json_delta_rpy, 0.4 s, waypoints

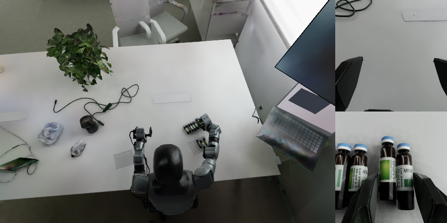R 403 -236 12, 61 33 -72, 46 -89 -1, 37. L 360 157 82, 94 -11 -33, -10 -99 3, 82. Camera -83 12 1144, 46 -1 -89, -5 -100 -1

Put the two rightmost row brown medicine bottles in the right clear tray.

{"right": {"position": {"x": -2.5, "y": 0.7, "z": 20.0}, "rotation": {"roll": -0.1, "pitch": -0.1, "yaw": 0.1}, "grip": 0.37}, "left": {"position": {"x": 0.0, "y": 0.0, "z": -0.1}}}
